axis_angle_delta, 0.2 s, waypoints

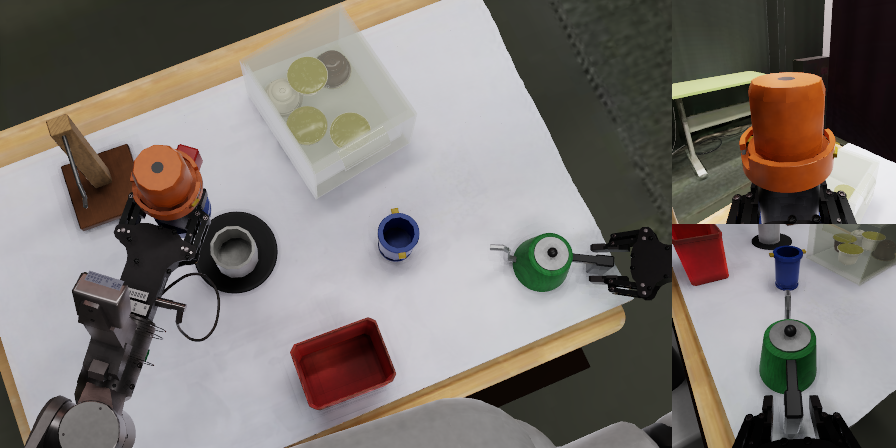R 203 -409 41, 43 75 -50, 87 -49 0, 34. L 429 57 261, 77 -64 0, -64 -77 0, 48. Camera 97 9 1214, 24 -10 -97, -39 -92 0

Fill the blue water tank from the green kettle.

right position: -0.2 -0.1 0.1; gripper: 3.7
left position: 0.0 0.0 0.0; rotation: -0.40 0.86 0.32 0.1; gripper: 3.4
